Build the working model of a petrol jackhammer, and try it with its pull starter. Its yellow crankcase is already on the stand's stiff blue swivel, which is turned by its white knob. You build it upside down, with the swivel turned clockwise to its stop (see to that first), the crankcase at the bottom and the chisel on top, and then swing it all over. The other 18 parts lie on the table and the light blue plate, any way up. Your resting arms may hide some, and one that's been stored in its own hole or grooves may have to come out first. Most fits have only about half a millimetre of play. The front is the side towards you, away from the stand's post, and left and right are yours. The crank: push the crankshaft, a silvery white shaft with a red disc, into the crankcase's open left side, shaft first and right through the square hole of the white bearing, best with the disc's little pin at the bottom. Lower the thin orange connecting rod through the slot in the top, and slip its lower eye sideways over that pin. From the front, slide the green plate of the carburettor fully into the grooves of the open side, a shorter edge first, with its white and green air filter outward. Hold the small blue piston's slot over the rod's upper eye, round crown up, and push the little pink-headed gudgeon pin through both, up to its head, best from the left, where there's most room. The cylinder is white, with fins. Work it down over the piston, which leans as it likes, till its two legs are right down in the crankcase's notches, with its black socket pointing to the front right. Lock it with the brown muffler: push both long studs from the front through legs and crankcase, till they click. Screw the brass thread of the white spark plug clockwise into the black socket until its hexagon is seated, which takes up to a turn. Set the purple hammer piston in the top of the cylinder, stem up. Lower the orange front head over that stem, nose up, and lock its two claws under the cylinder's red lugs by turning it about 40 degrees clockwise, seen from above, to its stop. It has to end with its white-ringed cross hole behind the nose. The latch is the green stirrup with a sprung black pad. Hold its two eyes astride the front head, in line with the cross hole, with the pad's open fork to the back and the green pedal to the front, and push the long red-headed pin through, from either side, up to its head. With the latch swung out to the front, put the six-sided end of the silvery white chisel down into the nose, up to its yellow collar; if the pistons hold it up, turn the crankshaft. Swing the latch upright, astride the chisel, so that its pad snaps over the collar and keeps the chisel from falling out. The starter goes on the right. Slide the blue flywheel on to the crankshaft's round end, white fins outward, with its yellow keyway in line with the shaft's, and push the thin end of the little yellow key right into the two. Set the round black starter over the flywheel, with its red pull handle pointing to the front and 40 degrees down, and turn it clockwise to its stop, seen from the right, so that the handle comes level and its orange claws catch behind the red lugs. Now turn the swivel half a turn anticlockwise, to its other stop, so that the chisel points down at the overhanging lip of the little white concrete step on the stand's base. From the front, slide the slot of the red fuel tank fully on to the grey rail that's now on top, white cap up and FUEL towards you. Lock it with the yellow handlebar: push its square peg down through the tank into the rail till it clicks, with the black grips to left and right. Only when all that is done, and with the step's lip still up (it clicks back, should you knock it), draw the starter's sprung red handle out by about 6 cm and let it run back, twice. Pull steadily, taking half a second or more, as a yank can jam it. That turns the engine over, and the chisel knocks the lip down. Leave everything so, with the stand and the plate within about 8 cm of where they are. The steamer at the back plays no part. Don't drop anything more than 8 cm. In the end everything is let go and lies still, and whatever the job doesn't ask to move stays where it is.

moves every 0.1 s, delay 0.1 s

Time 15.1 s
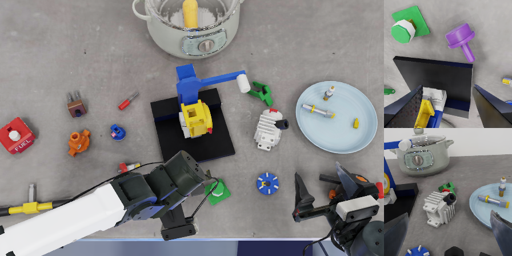C566 R563687311473521594596514524088 L490695309517588543406528479056

L464506497473472483500
L469516499474472481500
L473520501476472480500
L477520502478472478500
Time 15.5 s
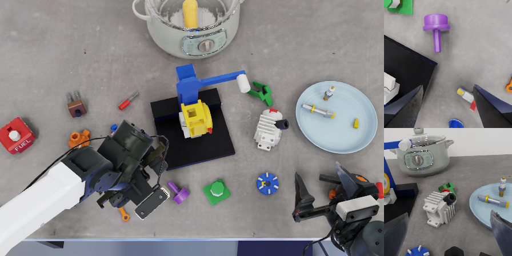C566 R563687311473521594596514524088 L475698310525594523429534438056

L479517504480472477500
L480513503481472476500
L481509503482472475500
L481506502483472473500
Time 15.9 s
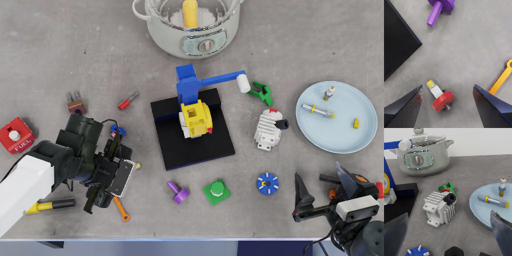C566 R563687311473521594596514524088 L462706312546588514472529408056

L481503503484472473500
L481499503486472472500
L481496502487472471500
L483494503489472470500
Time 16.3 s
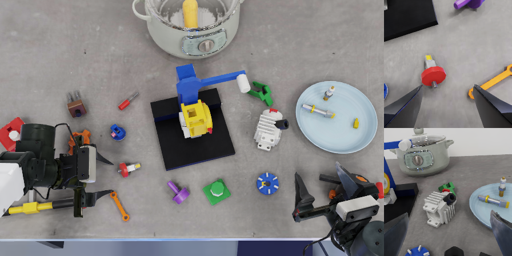C566 R563687311473521594596514524088 L452708313566572521516514402056

L484492504491473469500
L499498507494482478500
L515504509497491486500
L514503508500497493500
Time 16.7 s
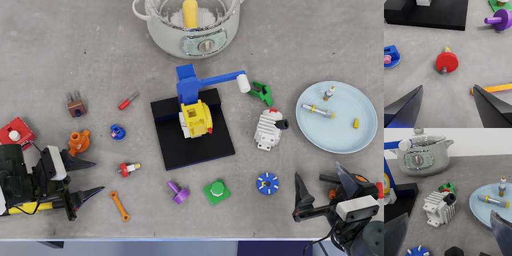C566 R563687311473521594596514524088 L449709314575557534541499409056

L507498505500498496500
L503496502500500497500
L503497499
L503497499
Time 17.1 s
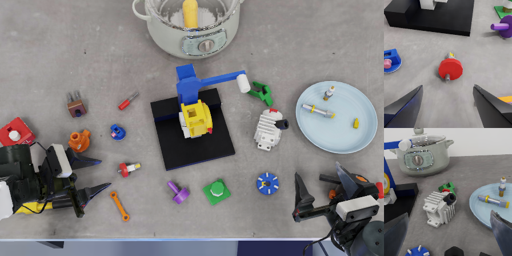C566 R563687311473521594596514524088 L451710316576555536544498410056

L503497499
L502498499
L502499499
L501499499
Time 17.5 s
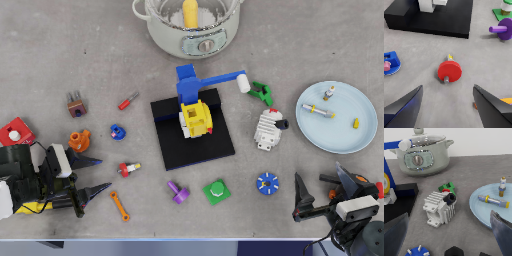C566 R563687311473521594596514524088 L451709316577553536543498410056

hold
hold
hold
hold
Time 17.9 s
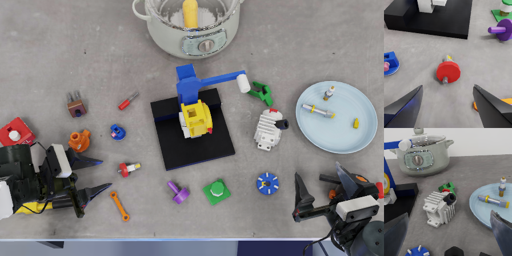C566 R563687311473521594596514524088 L452709316577553535543497410056

L507505503
L512509505500501499500
L513511507
L507508506
L505507506501500501500
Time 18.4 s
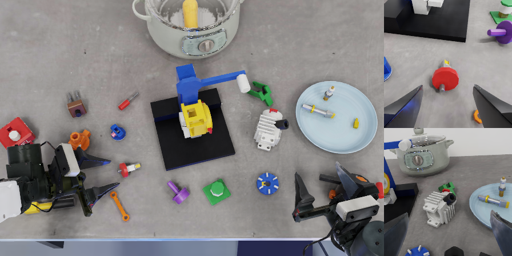C566 R563687311473521594596514524088 L456712317579552534541496409056

L505507505
L506507504
L505506505
L503506504
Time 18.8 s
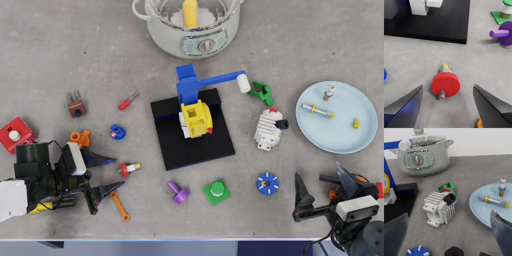C566 R563687311473521594596514524088 L459714318579551533540496409056

L503506504
L503506504
L502505503
L500504502
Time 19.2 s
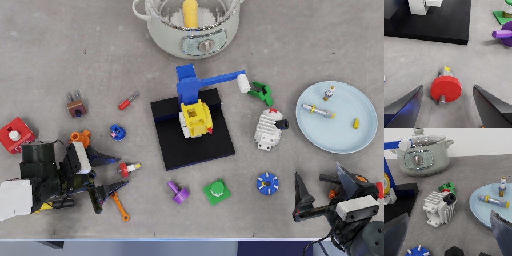C566 R563687311473521594596514524088 L460715319579551533540496409056

L499503502
L499503502500499501460
L499503502500499501460
L499502502500499501460
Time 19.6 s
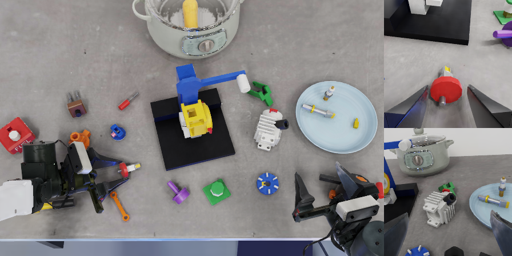C566 R563687311473521594596514524088 L461715319579551533541496409038

L499502501500499501467
L499502501500499501467
L499502500500499501467
L499502500
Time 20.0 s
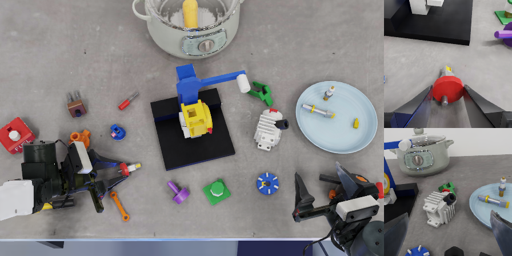C566 R563687311473521594596514524088 L461715320579551534541497409034

L499502500
L499501500
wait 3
R488489501501493499491 L502484503499500499490
R477478502502485499491 L504468506498500497490
R465465504505478498495 L519458518492502486490
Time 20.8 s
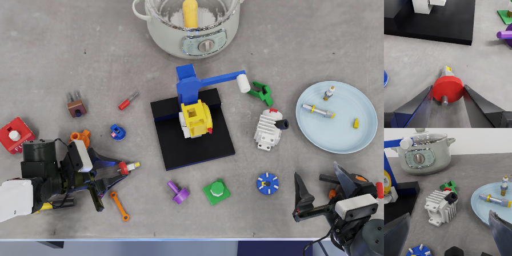C566 R560685311467522592594514530080 L460711322577553535543497410034

R459460505506474497500 L533459528486504477490
R457460507507472497500 L545465532479507471490
R458463509508472498500 L550468532476510469490
R462469509508474499500 L553475525477511473490
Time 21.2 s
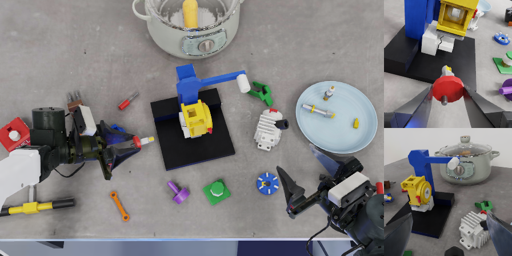C566 R545672314440519578580510560080 L474701335591535521534466412034

R466473509508476499500 L553479519480512478490
R474481506507481499500 L542485510488509486490
R481487504506486500500 L530489505495505492490
R490493501503492500500 L514492501499503496490
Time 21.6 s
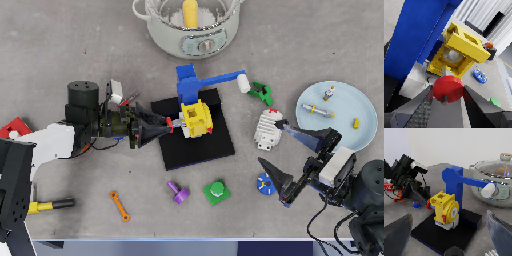C566 R536666317424515563565505576080 L488698341597522509519446418034

R495495500502496500500 L506494500501502497490
R498497499 L501495499501502498490
R498499500 L500496499502502498490
L500496499502502498490
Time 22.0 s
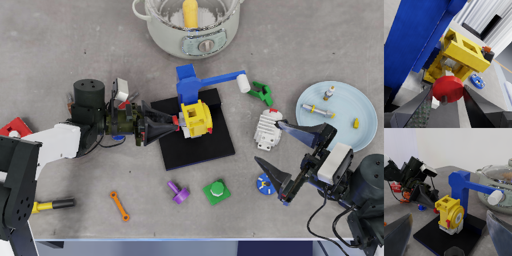C566 R534665317421513560561504579080 L491697341598520508518445419034

L500496499502502498490
R499498499 L501496499501502498490
L501497499
L500498499
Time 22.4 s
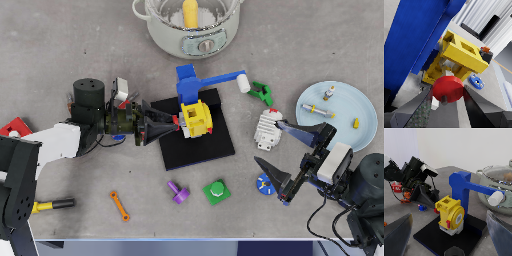C566 R534664317421513560561503579080 L491696341598519508517446418034

hold
hold
hold
L503501500500500498490
L506501499500501497490
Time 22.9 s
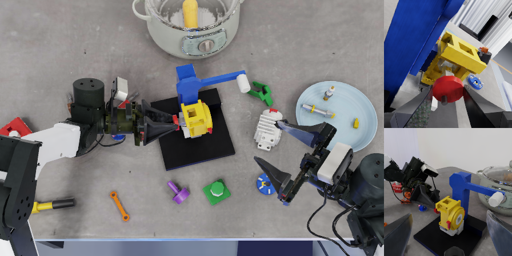C566 R534664317421513560561503579080 L491696341598518507516446418034

L508501499499501497490
L506500499
L503500499
hold
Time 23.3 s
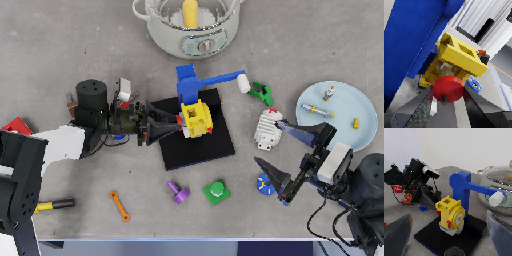C566 R534664317421513560561503579080 L493696341599515506514445418034

hold
hold
L502500499
L503500500500501502490
L504500500
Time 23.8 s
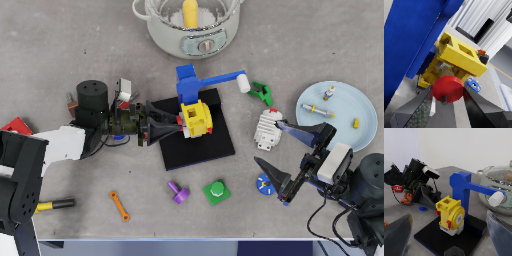C566 R534664317421513560561503579080 L493696341599515506513445418034

L504500501
L503500502
L503500503
L506499503
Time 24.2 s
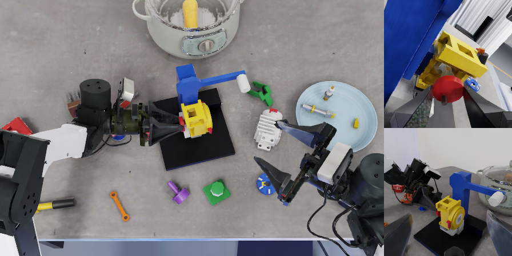C566 R534664317421513560561503579080 L494696340599516504513444418034

L509499504
L500500500500500500490
L500500500
hold
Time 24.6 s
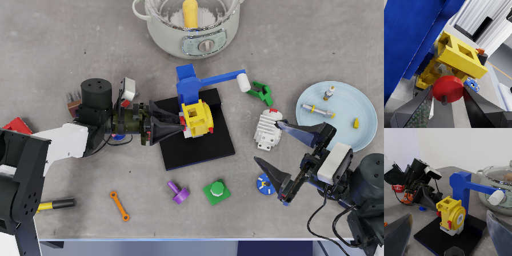C566 R534664317421513560561503579080 L495696340599516504513443419034

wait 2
L500499502501499501490
L499498504503498502490
L496499503502498502490
L494499501
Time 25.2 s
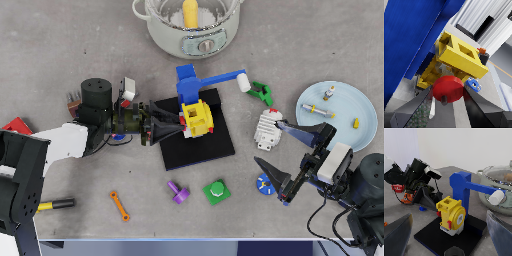C566 R534664317421513560561503579080 L495696341598517505514445418034

L494500500
L497500499
hold
L499498500
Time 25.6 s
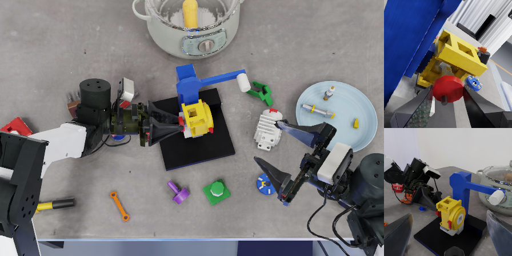C566 R534664317421513560561503579080 L494696340598518505514445418034

L498498501
L498499501
hold
hold
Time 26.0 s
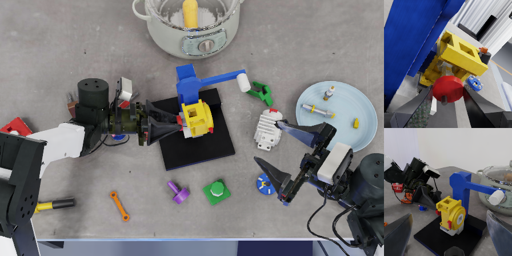C566 R534664317421513560561503579080 L493696341598518506515445418034

hold
L501499499493500497490
L501499499486500495490
L501500500481501494490
L501502500479501494490
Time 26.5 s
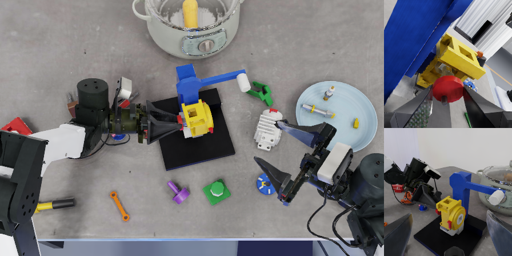C566 R534664317421513560561503579080 L494696340599514503512434425034

L501501500479500494490
L501501500480500494490
L501501500480500494490
L501501500479500495490
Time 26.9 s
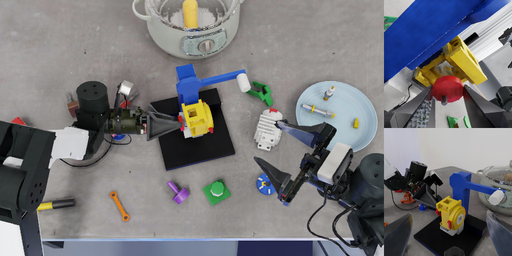C566 R534664317421513560561503579080 L494696340600507501506419441034

L500500500486500497490
L500500500493500498490
hold
L500502500
